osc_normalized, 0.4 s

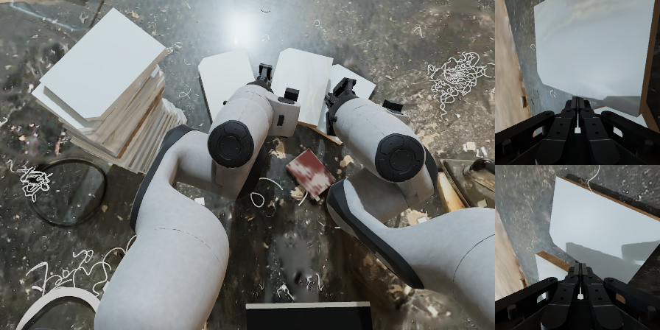R 756 -147 85, 61 9 -79, -79 18 -59, 1. L 790 0 85, 65 -19 -74, -72 16 -68, 1. Camera 433 36 831, 22 0 -97, 1 -100 0

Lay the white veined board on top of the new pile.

[0.158, 0.465, 0.005, -0.020, 0.001, 0.397, 1.00, -0.060, 0.478, -0.001, 0.009, -0.001, 0.411, 1.00]
